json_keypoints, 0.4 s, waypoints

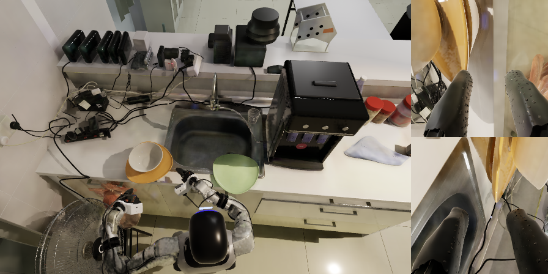R 371 98 88, 70 61 -36, 19 33 92, 28. L 281 324 90, 78 -23 -58, -56 15 -81, 28. Camera -148 -5 1133, 56 -4 -83, -10 -100 -2
{"right": {"points": [287.0, 24.8, 131.8, 366.8, 90.1, 65.8, 376.2, 105.9, 110.6]}, "left": {"points": [187.4, 352.2, 159.8, 267.4, 327.9, 70.5, 294.3, 320.7, 109.4]}}

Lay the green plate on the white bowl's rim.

{"right": {"points": [216.4, -120.3, 142.7, 299.0, -55.6, 79.6, 311.8, -45.4, 125.3]}, "left": {"points": [187.5, 352.2, 159.8, 267.5, 328.0, 70.3, 294.7, 320.8, 109.8]}}
